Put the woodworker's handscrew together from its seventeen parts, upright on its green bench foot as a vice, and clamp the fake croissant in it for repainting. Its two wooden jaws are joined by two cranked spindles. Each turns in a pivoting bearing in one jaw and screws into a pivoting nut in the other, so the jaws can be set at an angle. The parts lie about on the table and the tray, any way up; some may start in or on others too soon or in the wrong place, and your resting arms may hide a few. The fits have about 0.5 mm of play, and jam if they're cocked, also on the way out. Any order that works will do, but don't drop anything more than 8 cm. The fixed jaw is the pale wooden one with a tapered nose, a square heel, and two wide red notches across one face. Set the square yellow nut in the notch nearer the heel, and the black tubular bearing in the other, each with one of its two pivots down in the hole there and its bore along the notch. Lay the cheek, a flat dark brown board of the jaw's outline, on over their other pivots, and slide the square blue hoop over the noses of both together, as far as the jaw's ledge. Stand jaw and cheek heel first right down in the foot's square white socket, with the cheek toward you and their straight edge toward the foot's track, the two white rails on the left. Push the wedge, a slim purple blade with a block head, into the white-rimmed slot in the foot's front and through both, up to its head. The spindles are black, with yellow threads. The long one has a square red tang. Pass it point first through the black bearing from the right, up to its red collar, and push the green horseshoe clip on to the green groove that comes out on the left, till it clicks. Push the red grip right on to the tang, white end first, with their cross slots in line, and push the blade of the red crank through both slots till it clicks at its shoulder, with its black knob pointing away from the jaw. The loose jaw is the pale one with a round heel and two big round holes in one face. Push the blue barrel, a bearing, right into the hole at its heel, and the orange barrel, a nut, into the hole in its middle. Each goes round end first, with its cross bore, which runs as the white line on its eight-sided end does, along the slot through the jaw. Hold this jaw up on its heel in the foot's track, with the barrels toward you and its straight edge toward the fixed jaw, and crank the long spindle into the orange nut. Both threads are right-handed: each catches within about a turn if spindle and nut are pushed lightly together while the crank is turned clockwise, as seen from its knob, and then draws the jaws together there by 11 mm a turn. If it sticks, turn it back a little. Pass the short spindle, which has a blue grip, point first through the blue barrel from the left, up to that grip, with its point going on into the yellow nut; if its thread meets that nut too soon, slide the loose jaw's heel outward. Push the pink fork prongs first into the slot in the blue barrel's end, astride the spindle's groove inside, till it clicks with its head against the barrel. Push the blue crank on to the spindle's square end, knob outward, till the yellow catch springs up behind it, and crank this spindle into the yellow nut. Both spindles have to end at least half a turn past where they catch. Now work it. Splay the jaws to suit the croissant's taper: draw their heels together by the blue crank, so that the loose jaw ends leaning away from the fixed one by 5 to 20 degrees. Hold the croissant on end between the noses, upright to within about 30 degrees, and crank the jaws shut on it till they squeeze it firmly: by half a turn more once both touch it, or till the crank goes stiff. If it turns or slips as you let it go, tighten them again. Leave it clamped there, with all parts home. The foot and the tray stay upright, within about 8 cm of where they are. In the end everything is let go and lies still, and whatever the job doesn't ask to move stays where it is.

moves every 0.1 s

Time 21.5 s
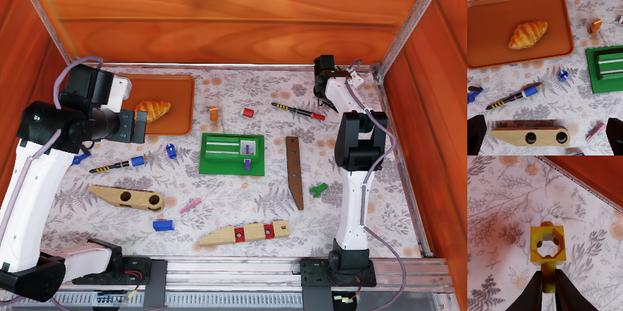C561 R597723420564572526555480419011 L439658357507581559599502485090

R468472492492483494490
R466471491492481494490
R475474491493485494490
R470473490493483494490
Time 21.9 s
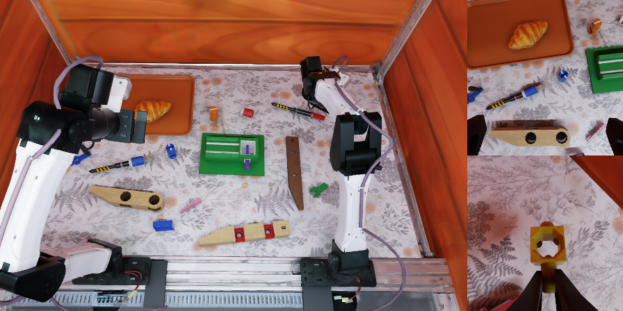C561 R587721418562573530567472432011 L439658357507581559599502485090

R466472490492481493490
R475475491494485494490
R470473490493483493490
R469473486492482492490
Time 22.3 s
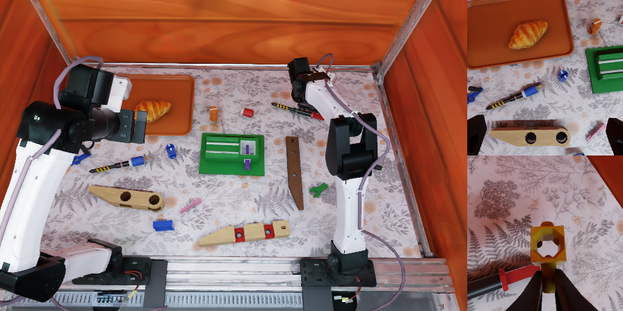C561 R579718416560573534575465444011 L439658357507581559599502485090

R465473481490479491490
R461472479490477490490
R462471478490476490490
R464472478490476489490
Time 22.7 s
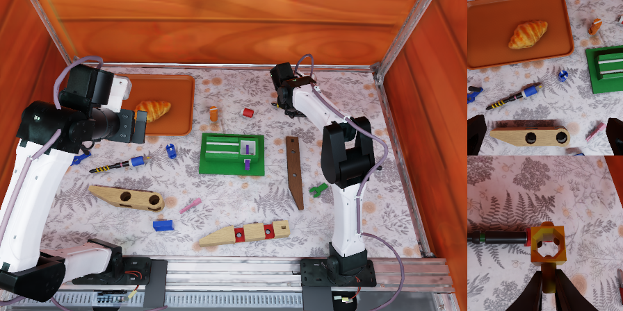C561 R565715410555573540583454469011 L439658357507581559599502485090

R467473477491477489490
R468475476491477488490
R470476474491477488490
R472475474491476488490
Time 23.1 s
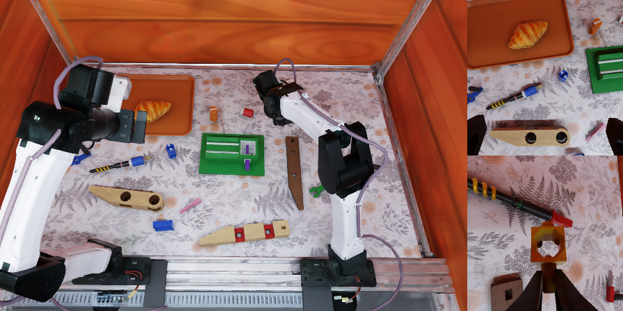C561 R553713402551574545583445495011 L439658357507581559599502485090

R474475473491476487490
R475475472492476487490
R475477472492476487490
R476478471492476487490
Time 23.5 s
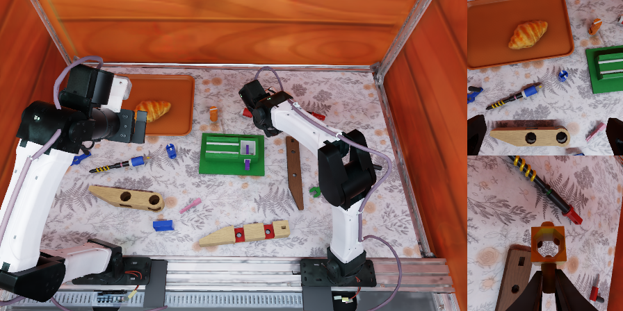C561 R543710394546574549576438521011 L439658357507581559599502485090

R478479471493477486490
R480480470493477486490
R489481479496484489490
R492482480496485490490
